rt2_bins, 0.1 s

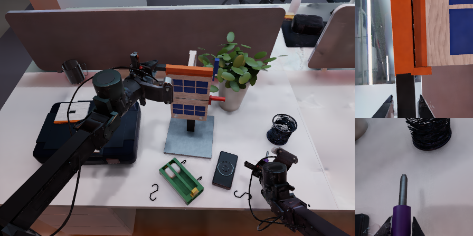R 377 -266 77, 82 -15 -55, -36 -89 -30, 15. L 511 100 394, 90 -44 -5, -5 2 -100, 15. Camera 4 -4 815, 61 6 -79, 5 -100 -3

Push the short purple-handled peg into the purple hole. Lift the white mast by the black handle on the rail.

0 129 138 133 136 123 131 255 128 128 132 128 127 128 255
